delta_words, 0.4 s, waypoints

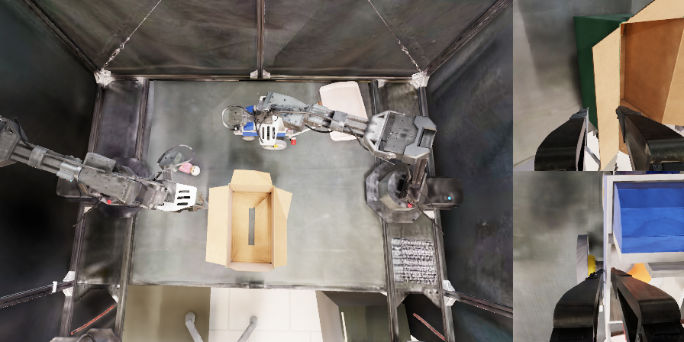R 34 883 322, 1 100 1, 2 -1 100, 3. L -158 781 73, 51 86 -3, 86 -51 -2, 26. Camera 987, -1 98 21, 100 1 0

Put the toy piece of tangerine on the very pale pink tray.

R right 2 down 2 near 4 tipaway 0 open 21 L right 0 close 1
